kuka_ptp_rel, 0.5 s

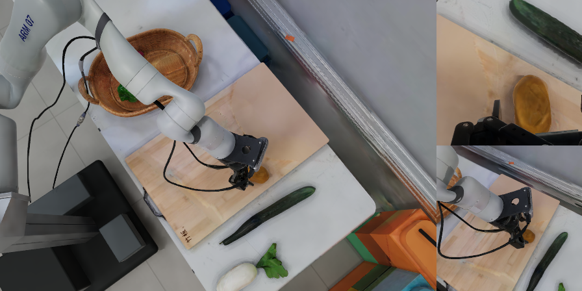R joints -125 -90 -46 -83 132 38 210, 665 -172 106, 46 -25 -85, -47 -88 1, 88. Camera 531 -313 1102, 4 23 -97, 99 -16 0

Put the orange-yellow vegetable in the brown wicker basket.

PTP_REL {A1 -0.98, A2 0.28, A3 -0.97, A4 -1.80, A5 -1.71, A6 -2.85, A7 0.12}
GRIP(88.0)
